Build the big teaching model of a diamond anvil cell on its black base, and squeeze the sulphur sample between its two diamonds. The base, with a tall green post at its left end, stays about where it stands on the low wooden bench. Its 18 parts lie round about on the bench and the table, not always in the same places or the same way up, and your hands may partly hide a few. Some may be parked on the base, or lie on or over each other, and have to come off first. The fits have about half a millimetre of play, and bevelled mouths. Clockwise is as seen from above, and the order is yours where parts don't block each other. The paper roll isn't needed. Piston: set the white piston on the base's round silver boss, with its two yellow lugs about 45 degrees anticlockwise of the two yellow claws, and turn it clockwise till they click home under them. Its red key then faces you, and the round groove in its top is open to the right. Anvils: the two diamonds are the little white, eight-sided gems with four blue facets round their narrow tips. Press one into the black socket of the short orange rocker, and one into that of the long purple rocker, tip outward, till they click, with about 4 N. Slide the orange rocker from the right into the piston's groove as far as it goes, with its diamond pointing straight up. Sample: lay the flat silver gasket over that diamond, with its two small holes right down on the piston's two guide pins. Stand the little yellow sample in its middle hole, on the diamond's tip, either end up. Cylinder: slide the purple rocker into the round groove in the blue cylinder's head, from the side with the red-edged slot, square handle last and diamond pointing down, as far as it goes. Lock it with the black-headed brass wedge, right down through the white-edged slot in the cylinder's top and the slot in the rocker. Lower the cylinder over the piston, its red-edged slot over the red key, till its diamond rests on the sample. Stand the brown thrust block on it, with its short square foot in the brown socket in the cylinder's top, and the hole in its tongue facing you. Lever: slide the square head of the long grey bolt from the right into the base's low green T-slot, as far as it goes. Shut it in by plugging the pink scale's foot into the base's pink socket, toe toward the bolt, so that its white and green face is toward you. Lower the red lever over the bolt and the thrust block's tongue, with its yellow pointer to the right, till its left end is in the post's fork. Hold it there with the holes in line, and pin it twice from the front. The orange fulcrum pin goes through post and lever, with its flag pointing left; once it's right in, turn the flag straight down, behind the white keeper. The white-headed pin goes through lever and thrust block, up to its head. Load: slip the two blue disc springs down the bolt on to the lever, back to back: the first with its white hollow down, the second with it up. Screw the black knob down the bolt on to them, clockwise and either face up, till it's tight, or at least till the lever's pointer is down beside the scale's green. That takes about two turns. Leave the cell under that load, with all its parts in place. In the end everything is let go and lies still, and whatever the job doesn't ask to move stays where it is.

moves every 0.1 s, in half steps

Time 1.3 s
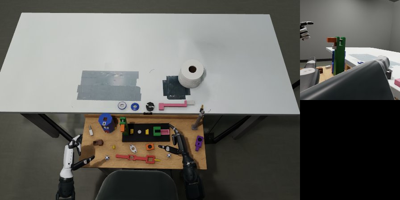C564 R515765330414475544547495588097e552770230 L431741311591468526459437566100e408771216

R518488501500498498500 L505504514499504514500
R536480500498498496500 L507510528497510530500
R560470501498498492500 L508508534496512536486
R568464501496496490500 L504506534496510534487
R558470501498496490500 L503504526497508526495
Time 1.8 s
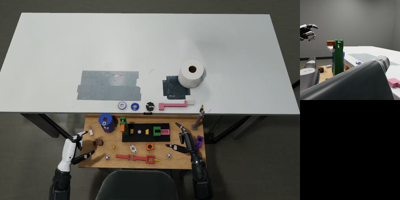C564 R525759329412479543545495589097e560768230 L433743317597489519478432570088e401769223

R560470501500496490500e572478505 L503504524497508524500e445476530
R564468501496496490500e576472505 L505508526497508526500e441472533
R566468501495496488500 L503506524497508526500
R568464501497496488500 L503506526497508526500
R568464501498496490500 L503508526497508528500
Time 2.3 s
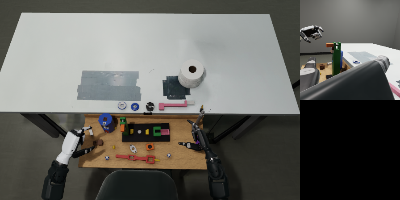C564 R539750329410485540542494591097e575762231 L435746322599509513497430572088e391764231

R568466501498496490500 L503506526497508526500
R568466503497496488500 L503504526497508526500e452462540
R570466503495496488500 L503506528497508528500e448458542
R566468505498498490500 L501506526497508528500
R562472505498498490500 L503506530497508530500
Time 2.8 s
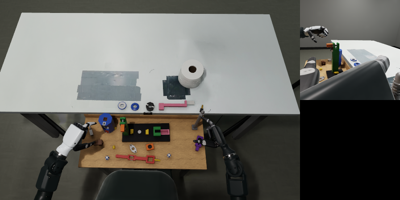C564 R553742330408491538538493592097e588754233 L437749328595531505518434573088e382757240

R558472503496498490500 L506508534496510536500
R550474502496498492500 L506506538496510538500e463450564
R540478502498498494500 L506504540498512538500e465446568
R524492501 L506508540498512540500
R512498501 L506506540498512540500
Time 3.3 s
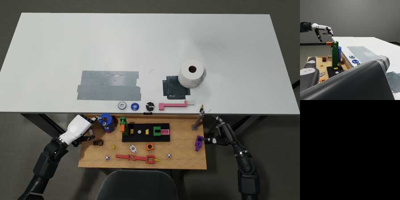C564 R562737330407496537537493593097e595748234 L440754335580559494545447572088e376747255

L508502540498512538500
L508502540500510536500
L508504540500512536500e493446568
L510506538498512538500e495442570
L504506540498512540500
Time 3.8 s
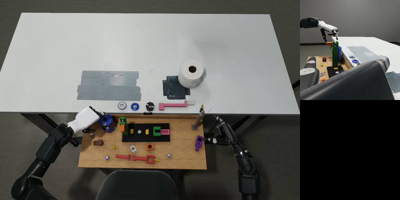C564 R562737330407496536537493593097e595748234 L442759343557581484566467568088e376738270

L506502542500510538500
L512508538500512538500
L520512533498514536500
L517504521499508520500e512462544
L513504517499508518500e508458538
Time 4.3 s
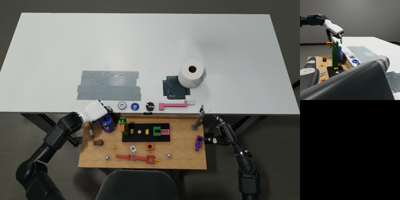C564 R562737330407496536537493593097e595748234 L444763349532592479578488562088e381730284

L501514516499508526500
L499512516499506524500
L504510508499504512500
L504514502500502506500e500482510
L500518498e494480504
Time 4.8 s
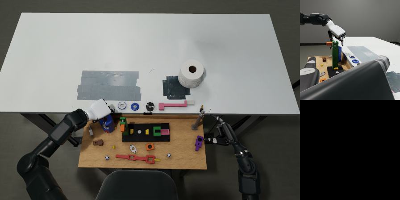C564 R562737330407496536537493593097e595748234 L444767351518596477581498558088e383726289

L496516498498500504500
L494512498
L498508500
Re492508502 L498506500
Re492508502 L496504500e496490500
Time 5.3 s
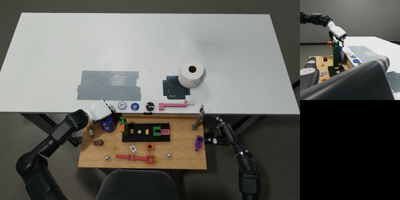C564 R562737330407496536536493593097e595748234 L444769351517596477582499558088e382724289

L496502500e496490500
L496500500
L494496502
L496498500
hold
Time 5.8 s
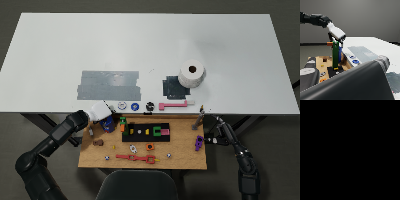C564 R562737330407496536536493593097e595749234 L444770351517596477581500558088e382724289

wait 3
L500510498
L500518498500500502500
L500524498
L502518498
L502518498e498492502
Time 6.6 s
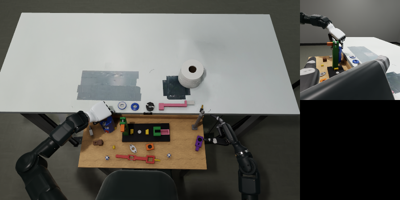C564 R562737330407496536536493593097e594749234 L443772351517596477581500559088e382724289

L500520498e498490502
L496520498
L494516502
L496510502
L498506500
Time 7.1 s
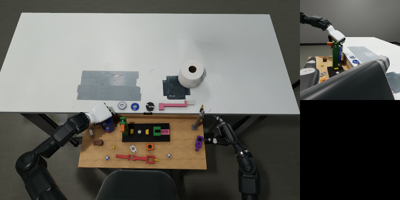C564 R562737330407496536536493593097e594749234 L443775350517596477581500558088e382724289

hold
L500502500502500502462
L502502500502500502462
L502504500500500500486
L502502500500500500485e498492504
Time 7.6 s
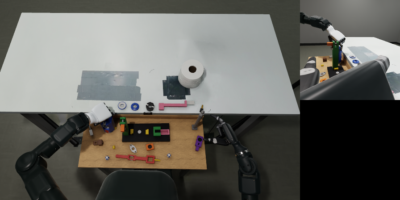C564 R562737330407496536536493593097e594749234 L443775351517596478581500559068e382724289

L500502500500502500485e498492502
hold
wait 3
L502496500
L502492502
L502482500
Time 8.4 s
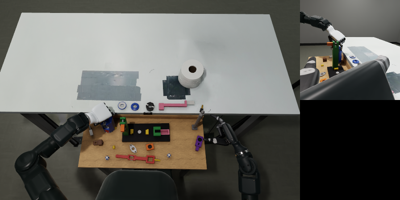C564 R562737330407496536536493593097e594749234 L443775351516596477581500559068e382722289

L500472500
L500464502
L500456504
L502464506e492472504
L502476506e494478502
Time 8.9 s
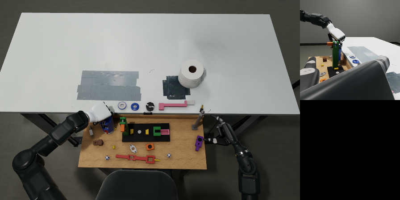C564 R562737330407496536536493593097e594749234 L443771350515596475581502558068e381719290

L502484506
L502486506
L502486506
L502486506
L502488504
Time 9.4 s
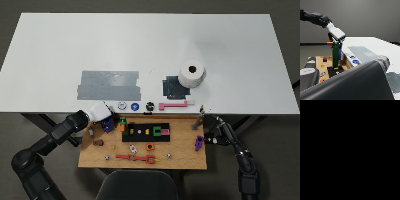C564 R562737330407496536536493593097e594749234 L443770350515596476581502558068e381718290

L502492504
L502496502
hold
hold
hold
L500470500
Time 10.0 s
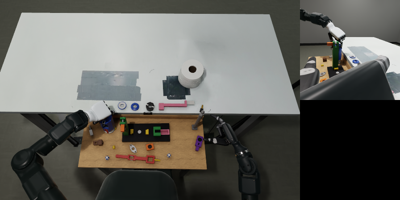C564 R562737330407496536536493593097e594749234 L443769350516596477581501558068e381718290

L500440500
L498402506504496500490
L496382510504494500490
L496410536504488500490
L493444564506482502490
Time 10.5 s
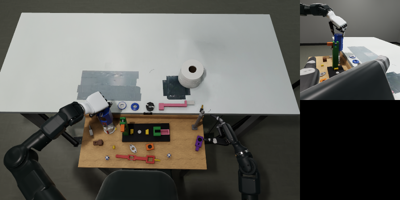C564 R562737330407496536536493593097e594749234 L443749354519596479577499563068e380708293

L491472572502478502490
L497494572502480500490
L495506574502480500490
L495518570500480500490
L498516548500486502490
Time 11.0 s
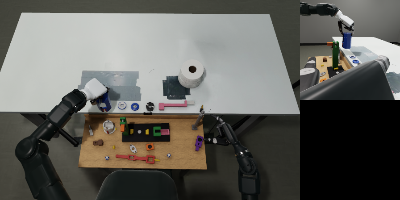C564 R562737330407496536536493593097e594749234 L442748372523596484565497576068e388708300

L502524534500490502490
L501532524500490500490
L499538520498490500490
L497538514498492502490
L496532510498494502490
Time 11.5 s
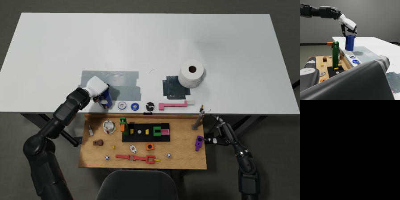C564 R562737330407496536536493593097e594749234 L442753378524596487559496581068e393711303

L498526504
L498526500
L498526498
L498526498
L498526498
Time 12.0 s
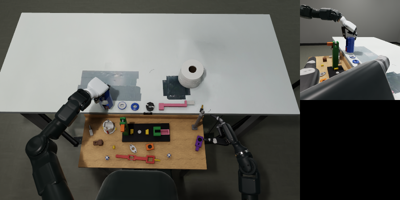C564 R562737330407496536536493593097e594749234 L442757379525596487558496581068e394713303

L498522498498498502490
L498516496
L498512498
L498510498
L498508498
L498508496
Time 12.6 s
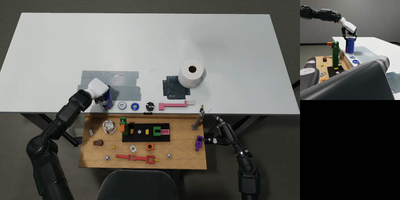C564 R562737330407496536536493593097e594749234 L442758379524596487558497582068e394714303

L498508496
L498506498
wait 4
L500506500
L502512500
L502516498
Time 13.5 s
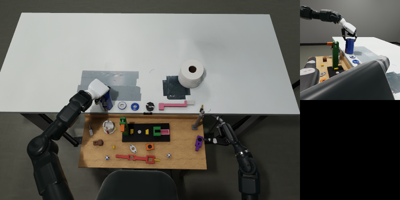C564 R562737330407496536536493593097e594749234 L442760378523596486558498582068e394714303

L502512500
L502506500
L500502500
hold
hold
L500502500500500500527
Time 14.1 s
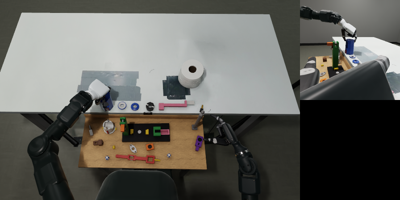C564 R562737330407496536536493593097e594749234 L442761378524596486558497582069e394715303

L500502500500502500527
L500502500500502500517
hold
hold
hold
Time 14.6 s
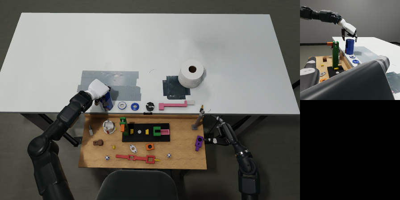C564 R562737330407496536536493593097e594749234 L442761379524596487558497582086e394715303

hold
hold
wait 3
L498470502
L496442502
L496432502510508504500
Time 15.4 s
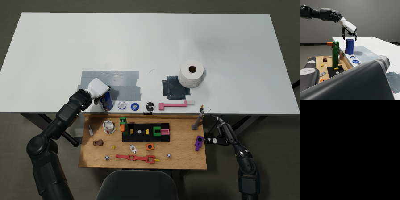C564 R562737330407496536536493593097e594749234 L442756378523596486559498581086e394713303

L494432502520516507500
L495458484527522511486
L495474472527522511486
L496494460525524511493
L496506456525522513500
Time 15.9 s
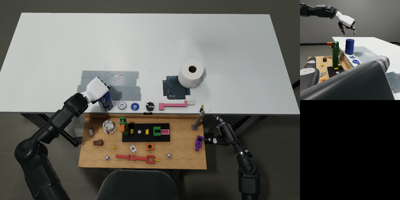C564 R562737330407496536536493593097e594749234 L442748374514599505574486566076e386710297

L498516454525522513500
L500518454525524511500
L498524456523522511500
L498526458523522511500
L500528460525522511500
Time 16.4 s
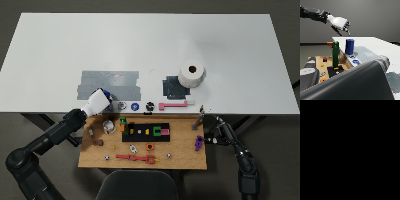C564 R562737330407496536536493593097e594749234 L442752366507596527588482544076e378713289

L500530460525522511500
L498532460523522511500
L498532460523522511500
L498532464523522511500
L498534464523522511500
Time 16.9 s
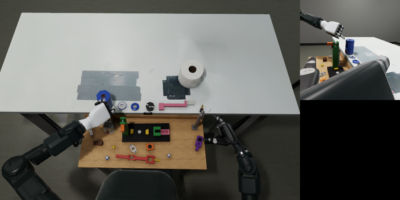C564 R562737330407496536536493593097e594749234 L442758358505588547597484520076e374718283

L496536466525522511500
L497538468525522511500e491534468
L499540470523522511500e495538470
L499542472522520509500
L503538472524520509500
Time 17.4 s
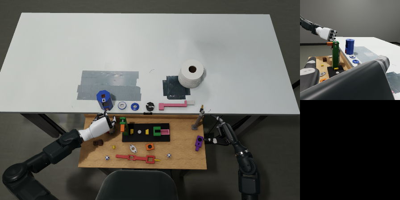C564 R562737330407496536536493593097e594749234 L442766353508575565600493495076e372724277

L503538472522520509500
L501540474523522511500e507546474
L501540478525522511500e511552473
L497544482522520507500
L497544484522520507500
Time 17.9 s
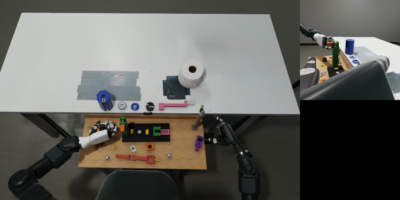C564 R562737330407496536536493593097e594749234 L443774348516562577597505476076e374732273

L498528492514512505500
L498524498512510505500e519542485
L500522498516514505500e523548483
L496526500514510501500
L498518498508506502500
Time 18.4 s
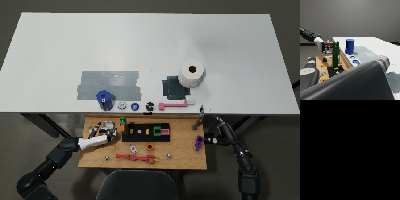C564 R562737330407496536536493593097e594749234 L442781348523552582592515465076e379741271

L500512502506504502500
L498510504508504502500e520532491
L498512506508504502500e526538489
L498514504506502498500
L498516504504504500500
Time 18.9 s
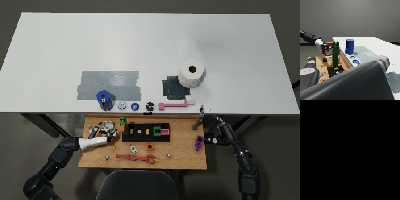C564 R562737330407496536536493593097e594749234 L441784349526548584590520461076e383746270

L498508502
L500498504
hold
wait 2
L498500500498486500500
L496502498492470500500
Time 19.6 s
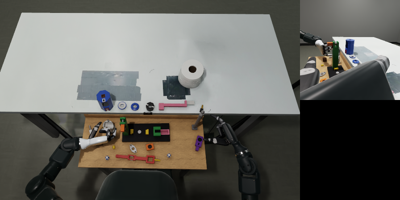C564 R562737330407496536536493593097e594749234 L441785350523547585591520465076e384748269

L498502492490466500500
L497502488490468502500
L500500490490468502500e498520460
L502498492490468502500e504520466
L502514500494480498500
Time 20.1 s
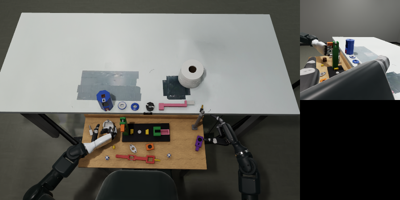C564 R562737330407496536536493593097e594749234 L440785349494555583598520493076e382752261

L506530506
L499544512
L497542514
L498526510
L500520510
